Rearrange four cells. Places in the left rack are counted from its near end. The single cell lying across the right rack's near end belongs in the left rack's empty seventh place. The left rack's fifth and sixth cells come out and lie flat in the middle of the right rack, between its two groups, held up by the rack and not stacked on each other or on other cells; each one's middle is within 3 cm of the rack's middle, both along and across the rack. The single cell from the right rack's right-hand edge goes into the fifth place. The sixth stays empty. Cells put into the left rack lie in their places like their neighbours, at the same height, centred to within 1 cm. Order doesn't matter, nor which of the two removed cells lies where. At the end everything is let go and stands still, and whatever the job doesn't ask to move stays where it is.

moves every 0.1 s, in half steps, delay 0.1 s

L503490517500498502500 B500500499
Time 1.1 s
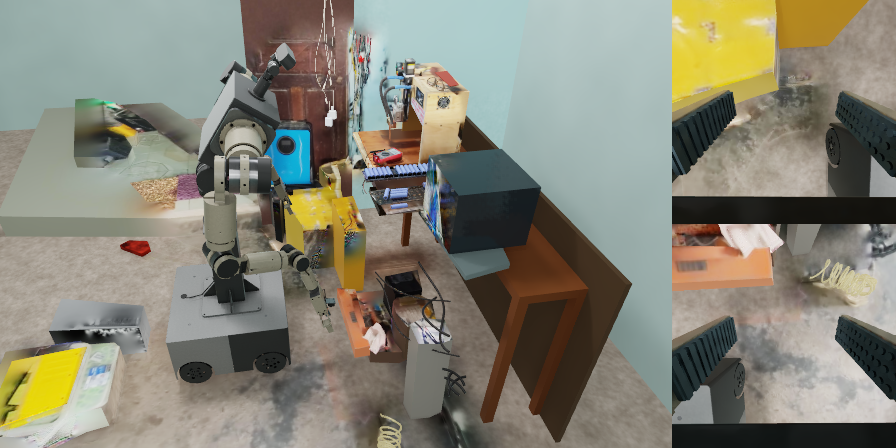C534 R494841579530595503515498401076e410749557 L440852791534594505515500401077e358745784 E500551

L509482532500496502500
L517470556497492504500
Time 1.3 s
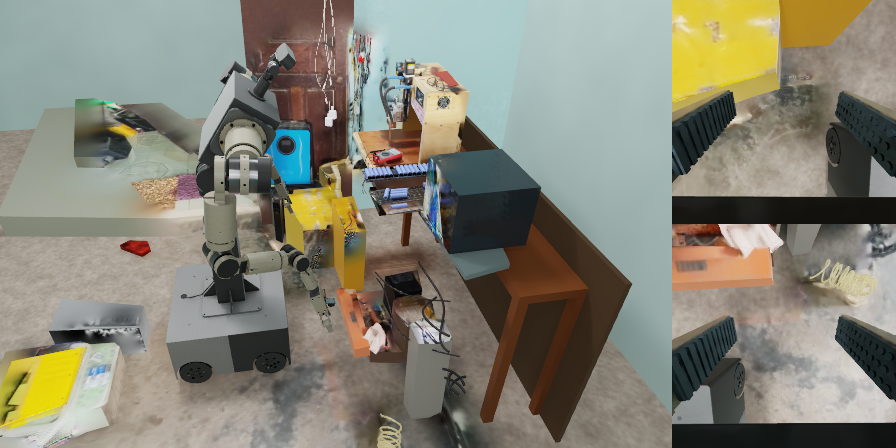C534 R494841579530595503515498401076e410749557 L441851793533594505517500401077e358745786 E500551

L519460576497490508500
L527450590499488506500
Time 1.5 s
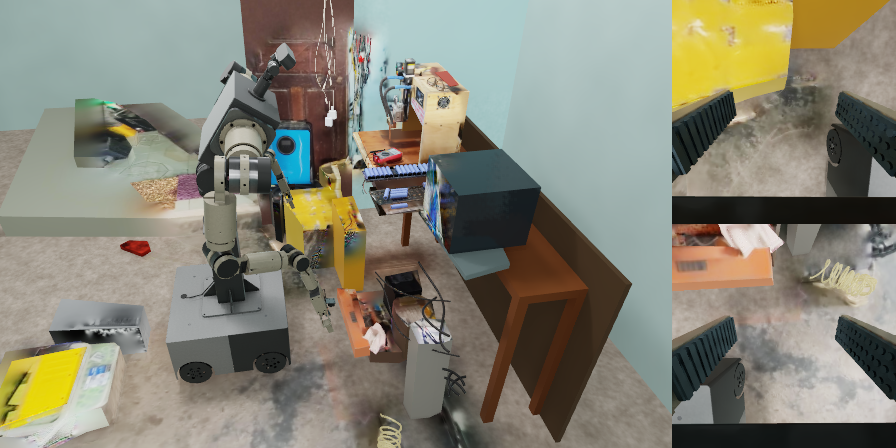C534 R494841579530595503515498401076e410749557 L443846802529596505521499402077e360745794 E500551

L530444596497486506500
L532444599497488508500
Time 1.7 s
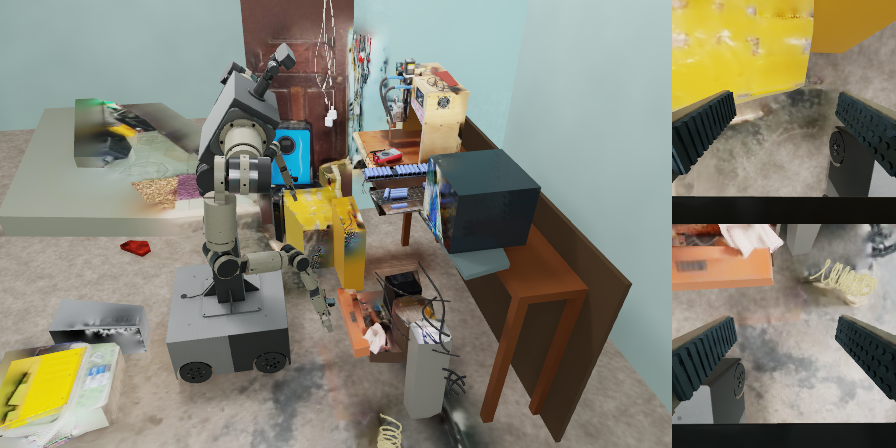C534 R494841579530595503515498401076e410749557 L445841810527596505526498403077e363744801 E500551

L531444601499488508500
L531442601499486506500
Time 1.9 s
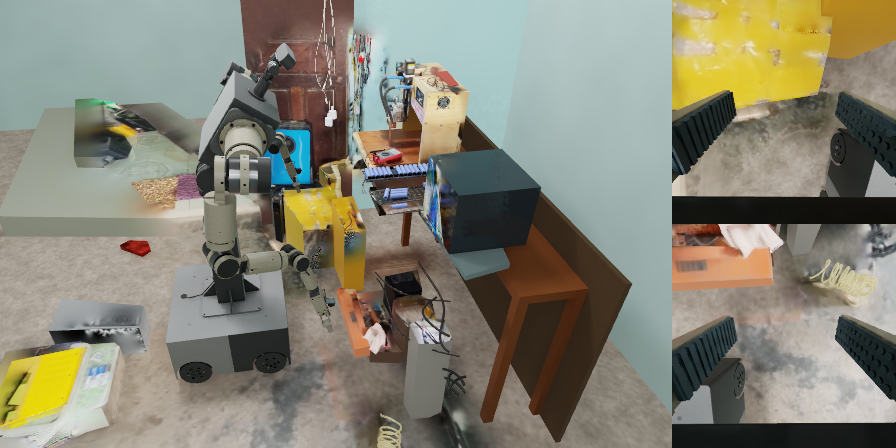C534 R494841579530595503515498401076e410749558 L448835821523597505530498405077e367743810 E500551

L528442600497486508500
L528438596497486508500
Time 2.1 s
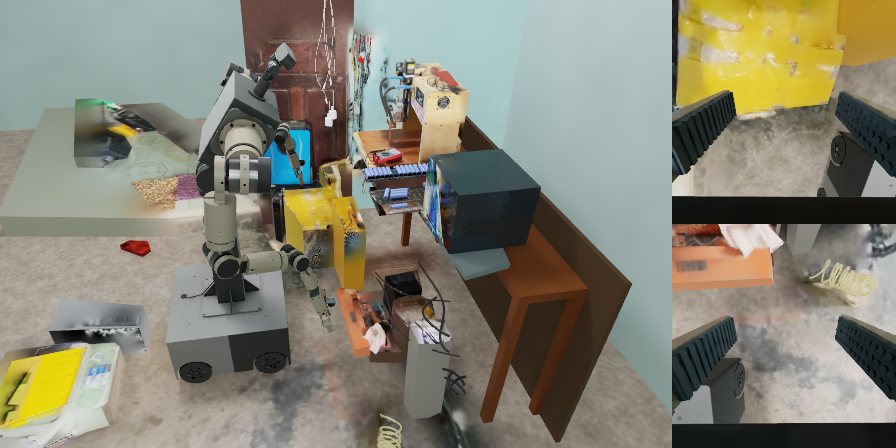C534 R494841579530595503515498401076e410749558 L452828834519598505537497407077e374739821 E500551

L529432594499486506500
L525424590497486506500
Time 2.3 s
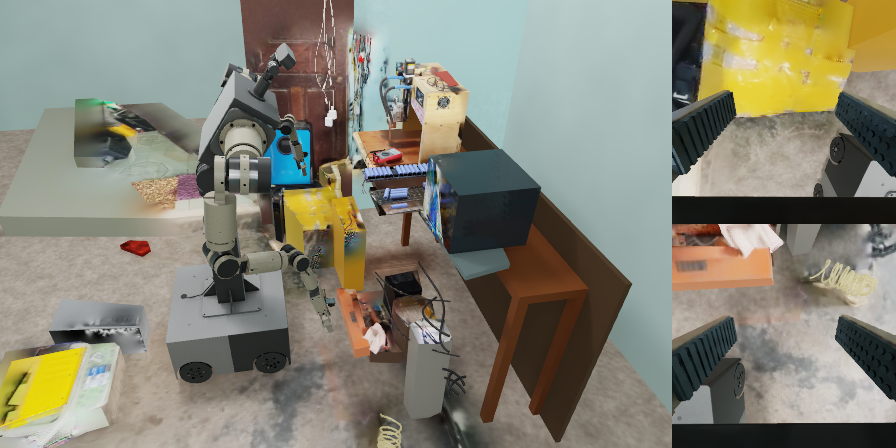C534 R494841579530595503515498401076e410749558 L454820844516599505542497409077e379735828 E500551

L524420585497488508500
L524412575499488508500
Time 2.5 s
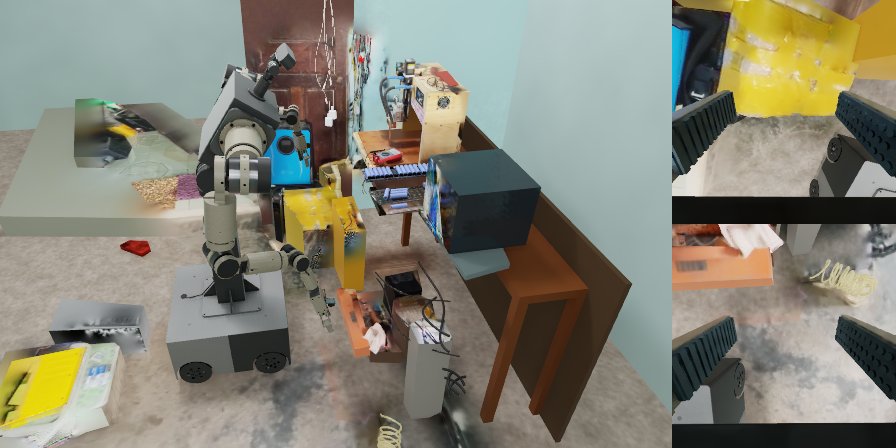C534 R494841579530595503515498401076e410749558 L456812853512599503547497412077e384730835 E500551

L521404568499488506500
L516398558497488506500
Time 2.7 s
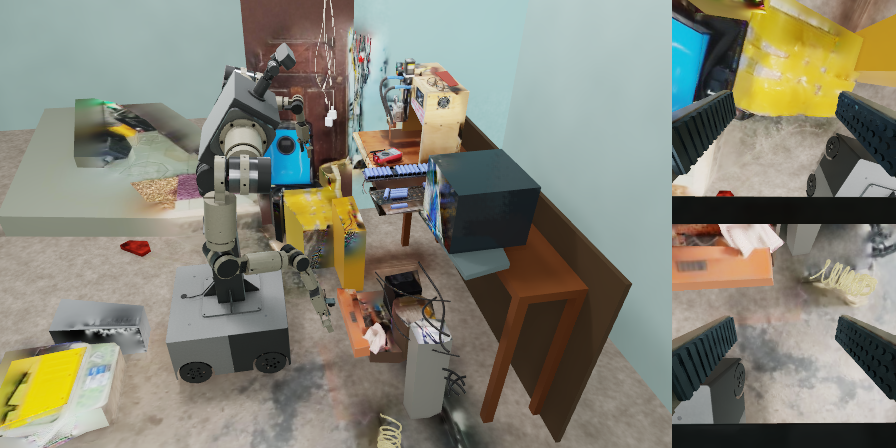C534 R494841579530595503515498401076e410749558 L458801861509600503551498414077e390724840 E500552

L512394547497488506500
L509390532499490504500
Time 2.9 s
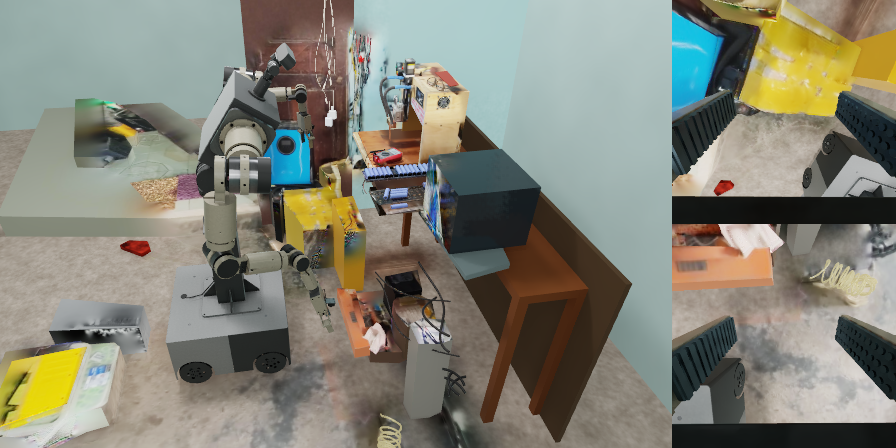C534 R494841579530595503515498401076e410749558 L459789866506600502555498417077e394718845 E500552

L505386519499490504500
L504384515499490504500
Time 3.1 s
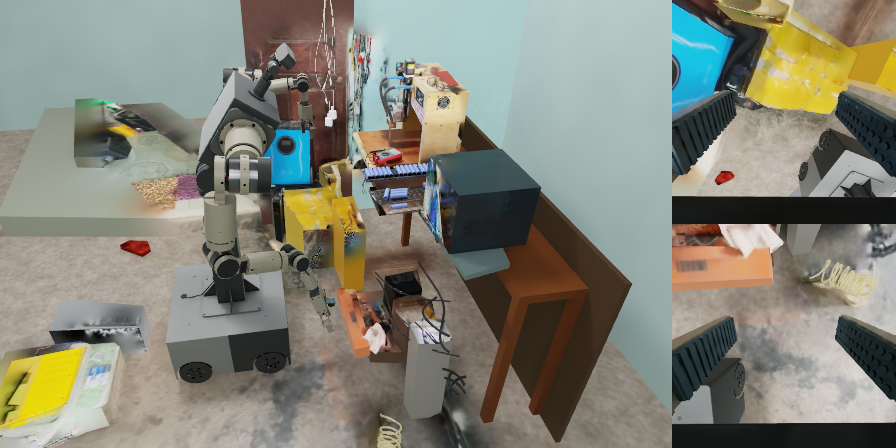C534 R494841579530595503515498401076e410749558 L459777868504600501558499419077e397712848 E500552

L502384513499492504500
L502394513497494504500
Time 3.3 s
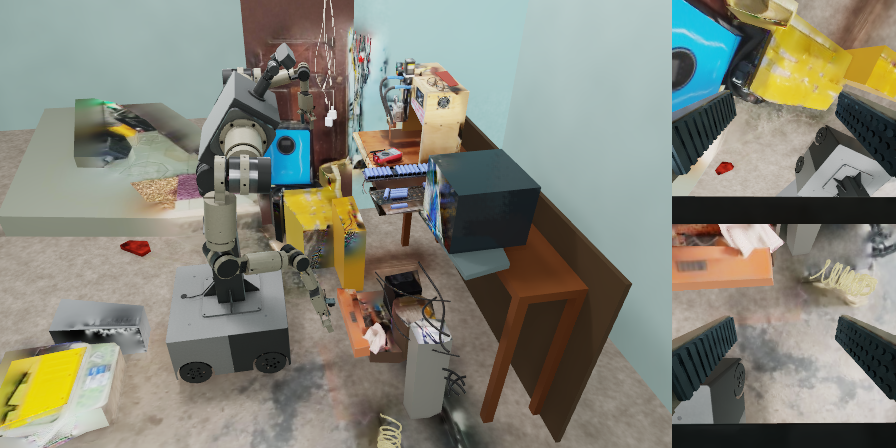C534 R494841579530595503515498401076e410749558 L459767869502600501560499420077e399707851 E500552

L502406511498494502500
L501430506500494502500
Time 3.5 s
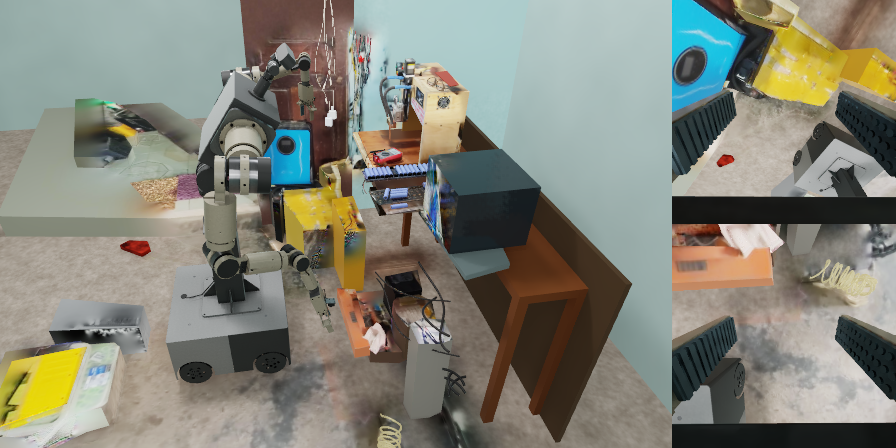C534 R494841579530595503515498401076e410749558 L459756870501600500562499422077e402700853 E500552

L501454504
L501476504
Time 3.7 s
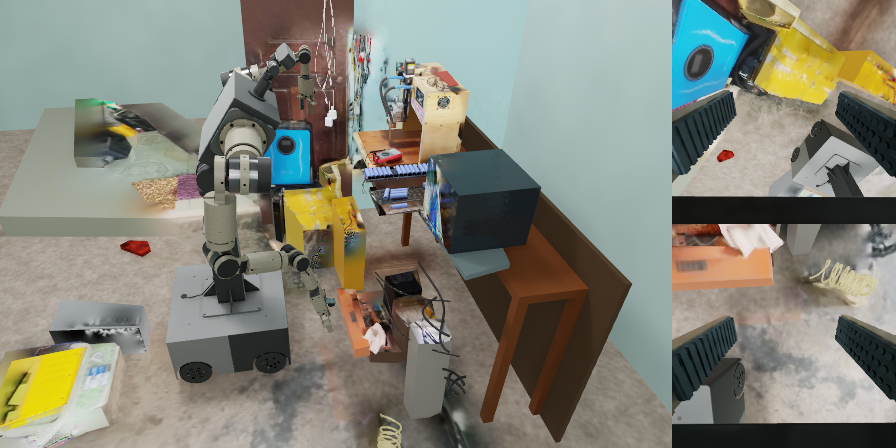C534 R494841579530595503515498401076e410749558 L459748870500600500564500423077e403695855 E500552

L502496502
hold
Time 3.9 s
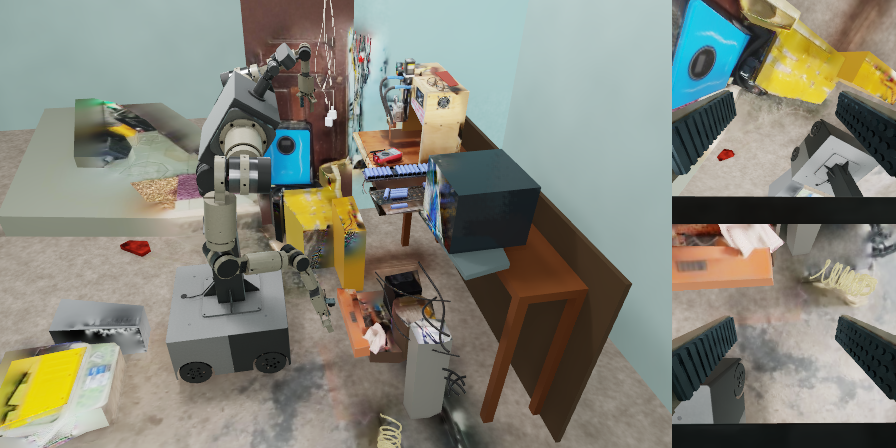C534 R494841579530595503515498401076e410749558 L459748870500600500564500423077e404694855 E500552

hold
B501496494
B502491488
B503486483
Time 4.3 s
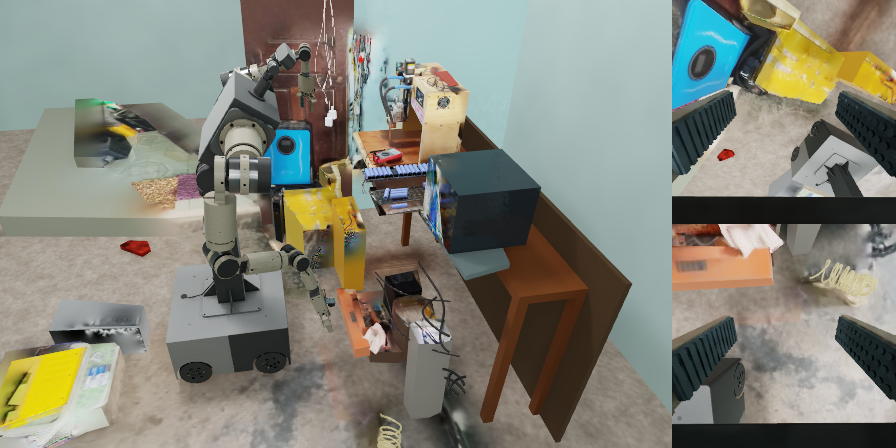C534 R494841578530595503515498401076e410749557 L459748870500600500564500423077e404694854 E500552

B504483481
B504482479
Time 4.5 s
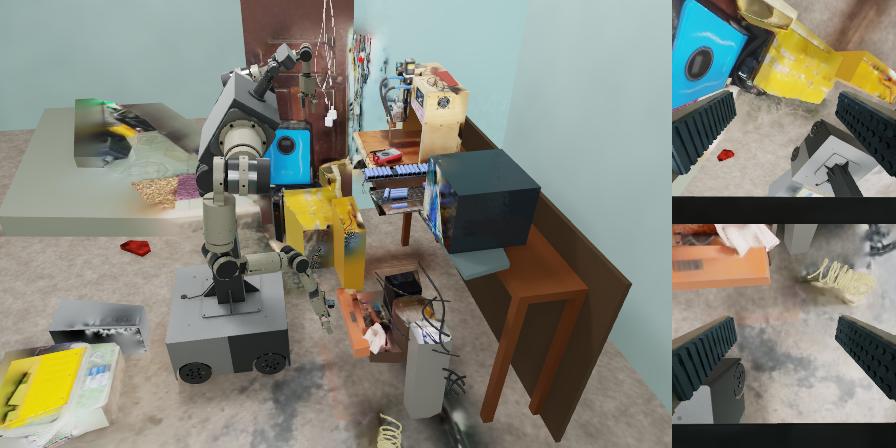C534 R493841576530595502514498401076e409749555 L462748868500600500563500422077e406694853 E500552

B505482479
B505482479
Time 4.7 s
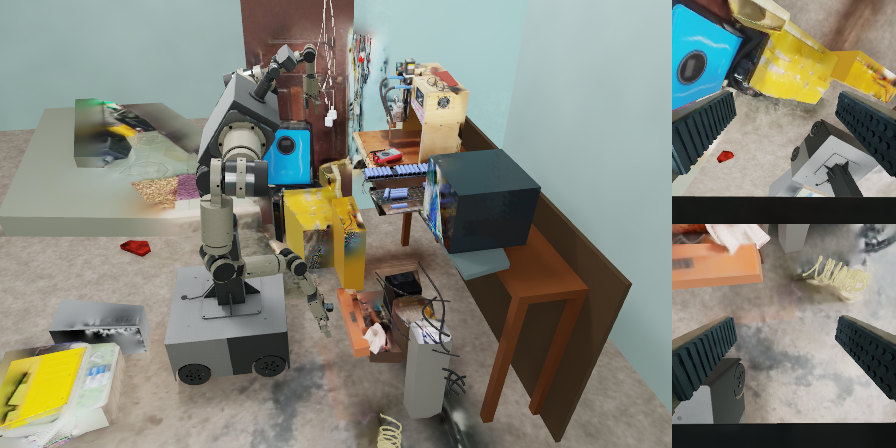C534 R492841571530595502512498401076e407749553 L467748864500600500561500421077e411694850 E500552

B505482479
B505482479
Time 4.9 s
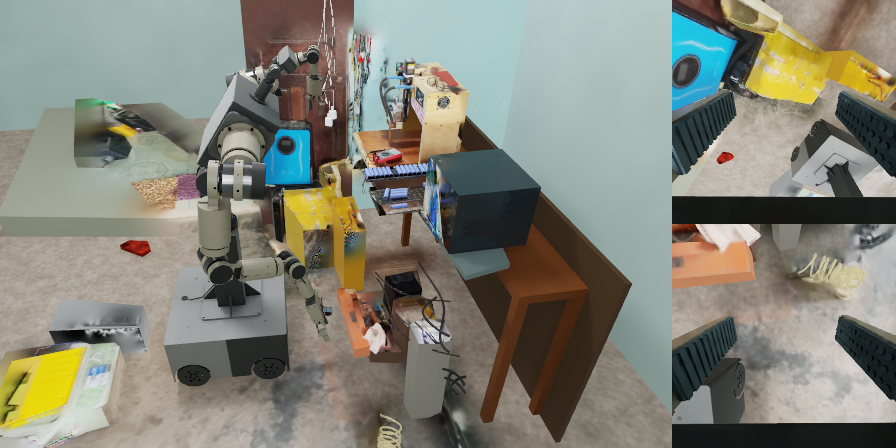C534 R491841567530595501510498400076e406749550 L472748860500600500560500420077e415694847 E500552

B505482478
B505482478
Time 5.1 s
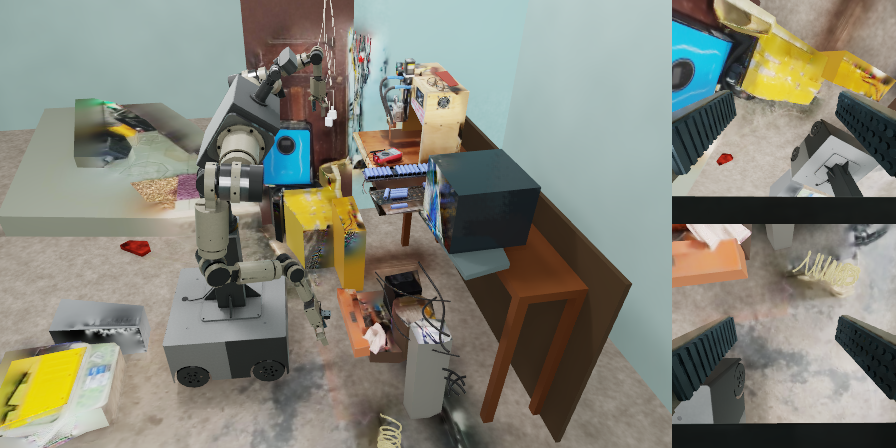C534 R489841562530595501508498400076e404749547 L476748856500600500558500419077e419694844 E500552

B505482478
B505482479
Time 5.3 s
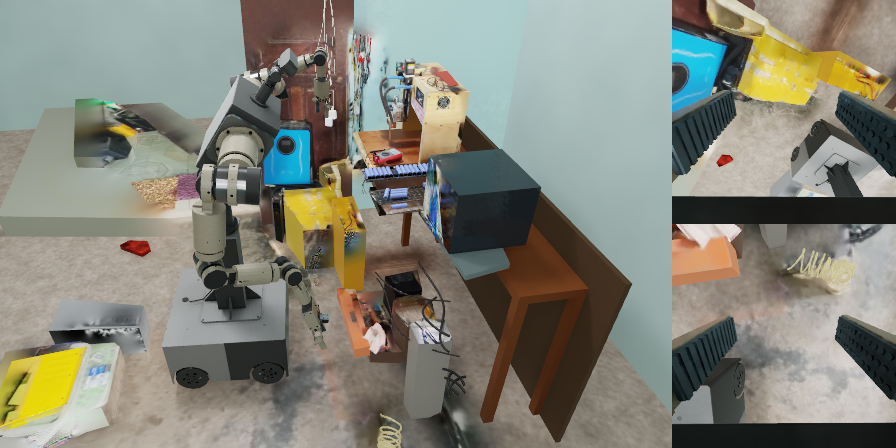C534 R488841556530595500505498400076e402749543 L482748850500600500556500417077e425694840 E500552

B505482479
B505482479
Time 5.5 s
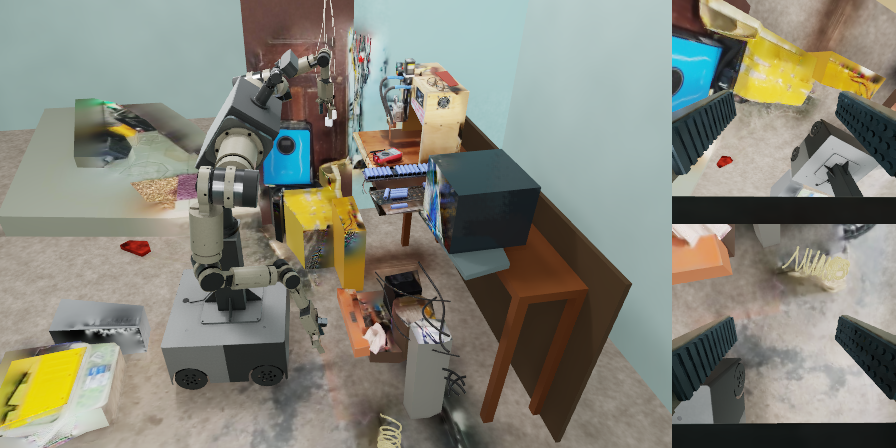C534 R487841553530595499503498400076e401749541 L485748847500600500555500416077e428694838 E500552

B505482479
B505482479
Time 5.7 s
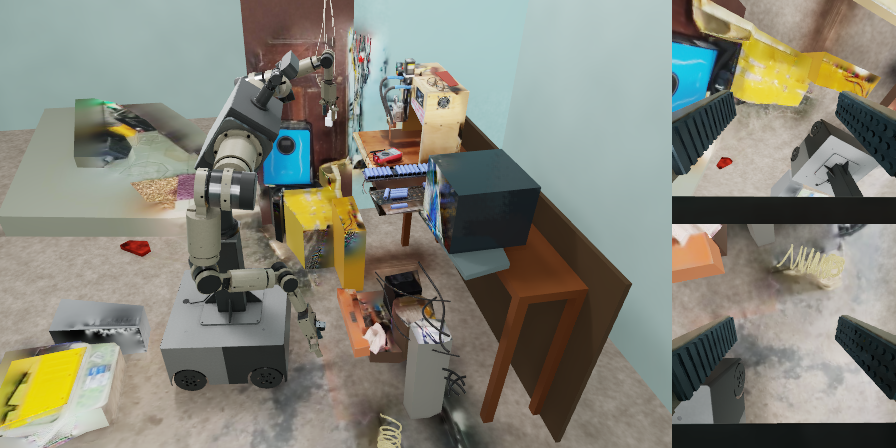C534 R485841549530595499502498400076e399749539 L490748842500600500553500415077e432694834 E500552

B506482479
B506482478
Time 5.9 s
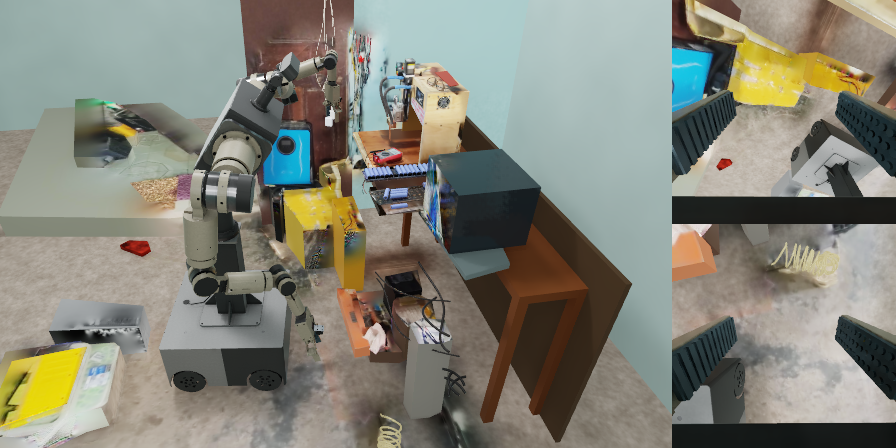C534 R484841544530595498500498400076e398749536 L494748838500600500551500414077e436694831 E500552

B506482478
B505482478
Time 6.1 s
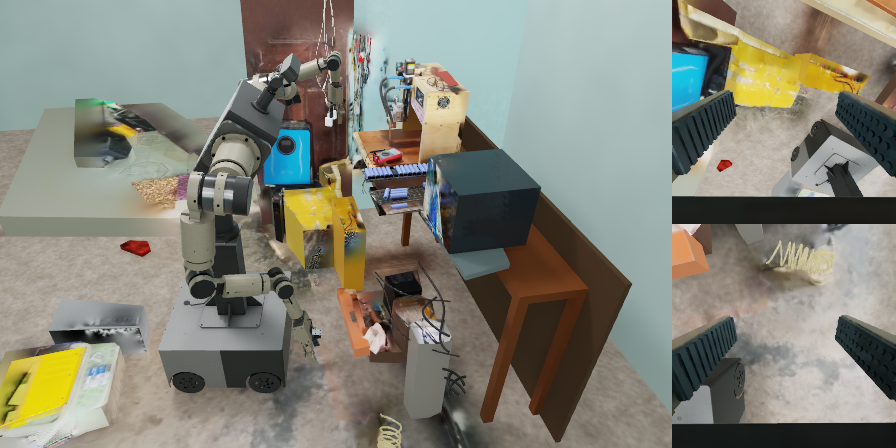C534 R482841540530595498498498400076e396749533 L498748833500600500550500413077e441694827 E500552

B505482478
B505482479
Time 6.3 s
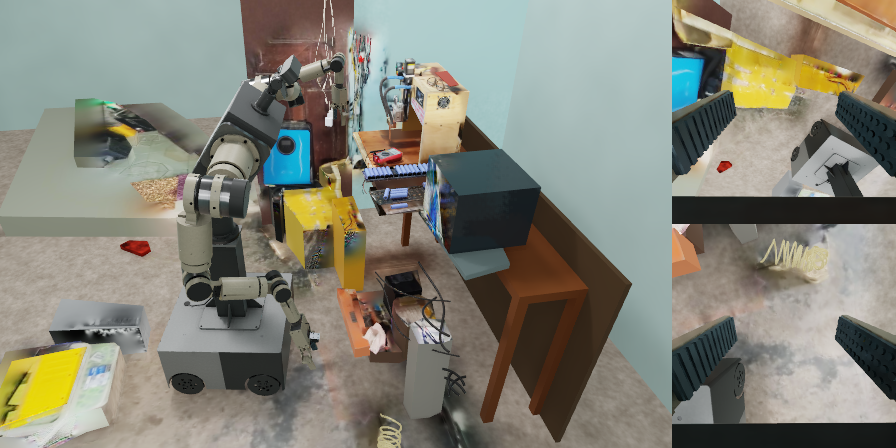C534 R480841536530595497495498400076e394749531 L503748829500600500548500412077e445694824 E500552

B505482479
B505482479
